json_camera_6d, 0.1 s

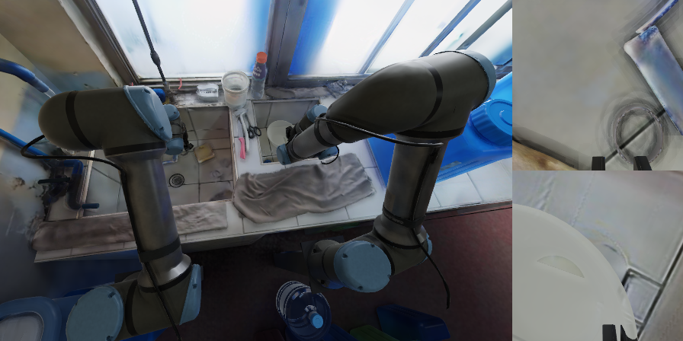R 170 -135 1022, -18 23 96, 48 87 -12, 6. L -385 -124 1084, -14 35 93, -82 -57 10, 19. Camera 1049, 8 -39 -92
{"right": {"position": [0.170, -0.135, 1.022], "rotation": [0.857, -0.444, 0.262, 0.485, 0.867, -0.118], "gripper": 0.006}, "left": {"position": [-0.385, -0.124, 1.084], "rotation": [-0.558, 0.745, -0.366, -0.819, -0.566, 0.095], "gripper": 0.019}}

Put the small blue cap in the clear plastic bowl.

{"right": {"position": [0.170, -0.135, 1.022], "rotation": [0.857, -0.444, 0.262, 0.485, 0.867, -0.118], "gripper": 0.024}, "left": {"position": [-0.385, -0.124, 1.084], "rotation": [-0.558, 0.744, -0.367, -0.819, -0.566, 0.096], "gripper": 0.020}}
